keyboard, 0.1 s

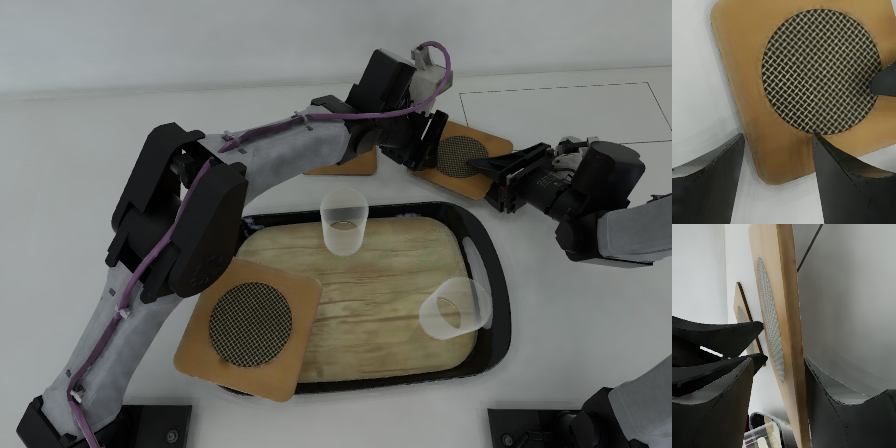R 248 545 342, -45 41 79, 27 91 -32, 37. L 157 549 380, 75 59 32, 58 -33 -75, 51. Camera 576, -1 92 40, 100 1 0

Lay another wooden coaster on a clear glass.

L> x1
